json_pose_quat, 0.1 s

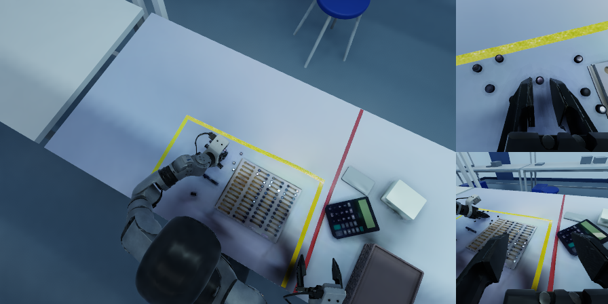R 168 -276 197, 88 40 -25, 39 -92 -7, 80. L 361 128 11, 68 -15 -72, -20 -98 1, 21. Camera 104 -38 964, 26 15 -95, 50 -87 0
{"right": {"position": [0.168, -0.276, 0.197], "rotation": [0.150, -0.777, -0.139, -0.595], "gripper": 0.080}, "left": {"position": [0.361, 0.128, 0.011], "rotation": [0.045, 0.922, -0.093, 0.373], "gripper": 0.021}}

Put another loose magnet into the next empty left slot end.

{"left": {"gripper": 0.004}}
